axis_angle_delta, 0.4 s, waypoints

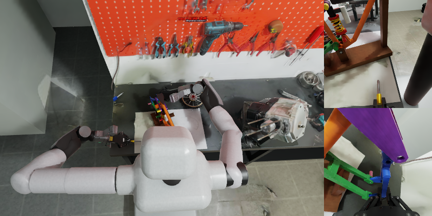R 530 27 97, 7 90 -43, 73 25 63, 9. L 262 200 56, 1 -83 -56, -100 2 -5, 10. Camera -117 42 1152, 47 -3 -88, -5 -100 1

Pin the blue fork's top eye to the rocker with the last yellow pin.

right position: 0.0 0.0 0.0; gripper: 0.0
left position: 12.4 -6.3 9.6; rotation: -0.01 -0.84 0.55 20.4; gripper: 0.0
